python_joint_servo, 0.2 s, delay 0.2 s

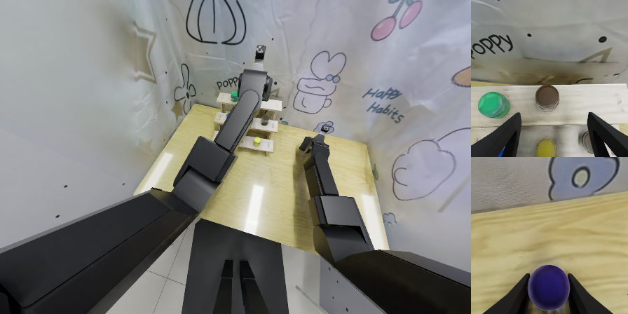R joints -11 9 0 -76 -10 -24 36, 609 -353 24, 69 -34 -64, -45 -89 0, 34. L joints 35 13 -28 83 -5 20 -71, 680 -39 257, 76 -14 -64, -18 -98 0, 60. Torso joints 49. Base. Camera 218 26 573, 48 0 -88, 3 -100 1
right.servo_j([-0.195, 0.158, -0.005, -1.320, -0.182, -0.423, 0.636])
right.gripper.move(0.034)
left.servo_j([0.606, 0.223, -0.493, 1.450, -0.082, 0.355, -1.235])
left.gripper.move(0.060)
torso.move(0.049)
base.move(0.000, 0.000, 0.000)

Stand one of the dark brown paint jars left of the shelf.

right.gripper.move(0.060)
left.servo_j([0.648, 0.191, -0.541, 1.295, 0.044, 0.402, -1.068])
